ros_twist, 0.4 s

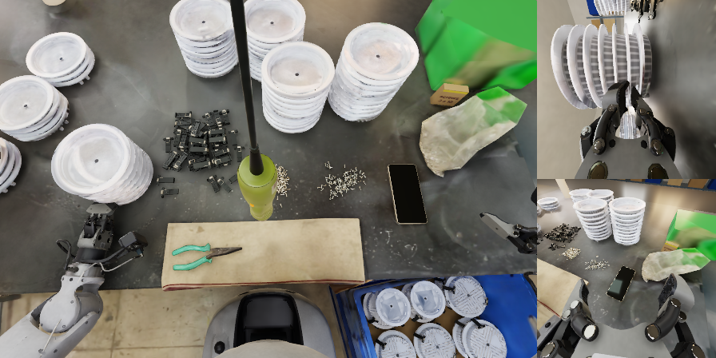R 352 -442 242, 89 37 -28, 39 -92 3, 121. L 411 403 49, 99 -10 -8, -8 1 -100, 4. Camera 246 -2 693, 32 -1 -95, -3 -100 0

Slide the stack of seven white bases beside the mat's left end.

right_twist: {linear: {x: 0.000, y: 0.000, z: 0.000}, angular: {x: 0.00, y: 0.00, z: 0.00}}
right_gripper: {position: 0.121}
left_twist: {linear: {x: -0.136, y: -0.003, z: 0.001}, angular: {x: 0.00, y: 0.02, z: -0.11}}
left_gripper: {position: 0.000}
